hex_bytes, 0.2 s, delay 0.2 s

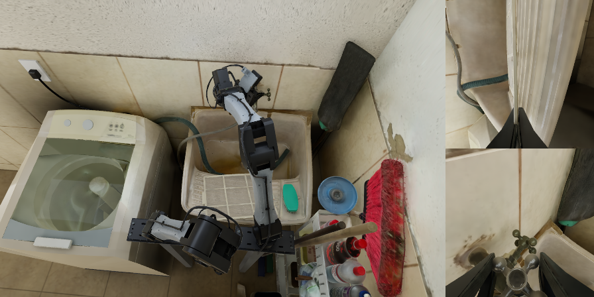R 146 771 712, 77 35 53, 58 -3 -81, 43. L -29 1039 276, 21 47 86, 1 88 -48, 2. Camera 1126, 1 87 50, 100 -1 0

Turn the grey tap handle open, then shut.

8007FB8037E6801817B0C7FB84E8088267F8815FFF
